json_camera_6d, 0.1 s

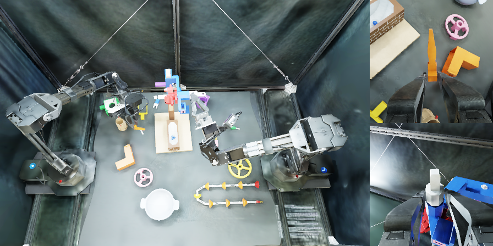R 28 -88 769, -33 -94 3, -5 5 100, 24. L -217 7 999, 32 85 41, -62 52 -58, 12. Camera 1043, 2 -43 -90
{"right": {"position": [0.028, -0.088, 0.769], "rotation": [0.944, -0.324, 0.063, -0.051, 0.047, 0.998], "gripper": 0.024}, "left": {"position": [-0.217, 0.007, 0.999], "rotation": [0.712, 0.071, -0.699, -0.625, 0.518, -0.584], "gripper": 0.012}}

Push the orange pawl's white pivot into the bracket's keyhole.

{"right": {"position": [0.028, -0.088, 0.769], "rotation": [0.944, -0.323, 0.064, -0.051, 0.047, 0.998], "gripper": 0.018}, "left": {"position": [-0.217, 0.013, 0.988], "rotation": [0.786, -0.103, -0.609, -0.471, 0.538, -0.699], "gripper": 0.000}}
